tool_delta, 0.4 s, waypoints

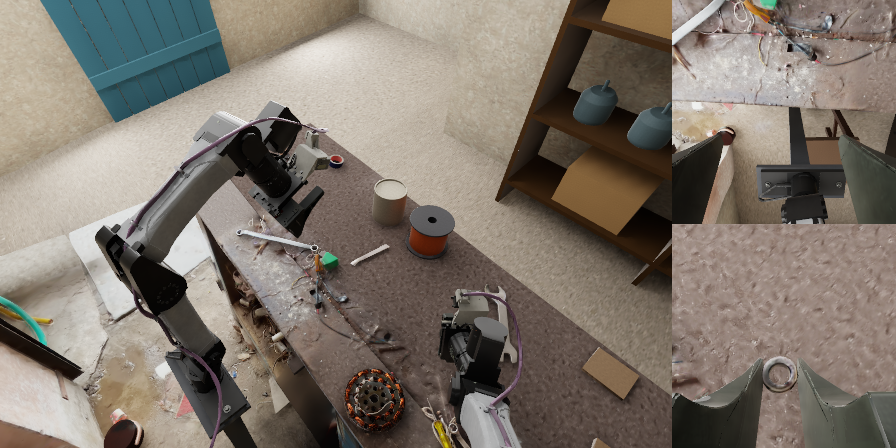R 252 779 417, 1 44 90, 100 2 -2, 25. L -104 558 557, 34 89 29, 64 0 -77, 87. Camera 845, 0 72 70, 100 0 0

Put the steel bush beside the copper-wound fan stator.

R465452467519503490482 L500500500500500500500
